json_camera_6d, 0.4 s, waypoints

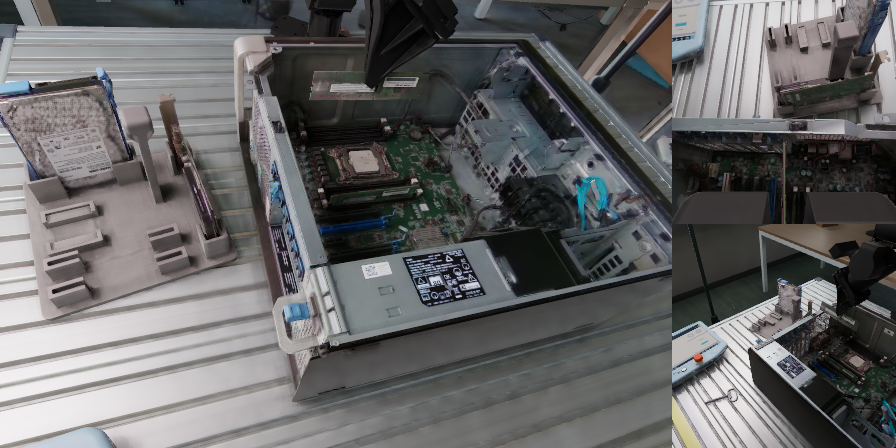R 40 -151 417, -68 64 36, -35 -71 61, 0. Camera 476, 18 -57 -80
{"arm": {"position": [0.040, -0.151, 0.417], "rotation": [-0.649, -0.285, -0.705, -0.347, -0.714, 0.608], "gripper": 0.000}}

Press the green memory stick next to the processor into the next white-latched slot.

{"arm": {"position": [0.064, -0.128, 0.480], "rotation": [-0.667, -0.286, -0.688, -0.290, -0.751, 0.593], "gripper": 0.000}}
